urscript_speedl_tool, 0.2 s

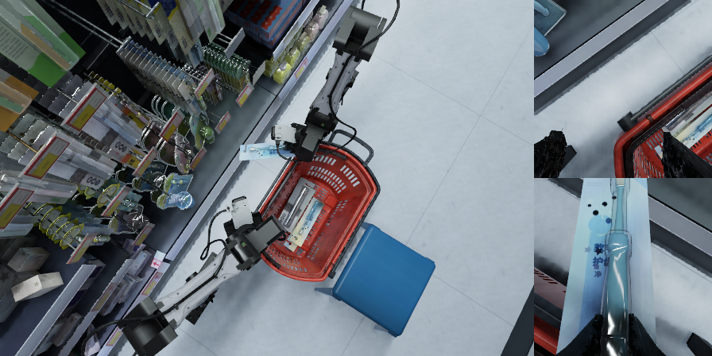R 69 1083 328, -46 89 -1, 5 4 100, 18. L -73 975 67, -17 86 48, 95 1 32, 62. Camera 1488, 0 98 19, 100 0 0

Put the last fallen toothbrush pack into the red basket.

speedl(in_tool([-0.005, -0.136, -0.109, 0.39, 0.16, -0.57]), a=5) # right
rq_move(221) # right
speedl(in_tool([0.060, -0.059, -0.040, 0.09, 0.09, -0.19]), a=5) # left
rq_move(87) # left
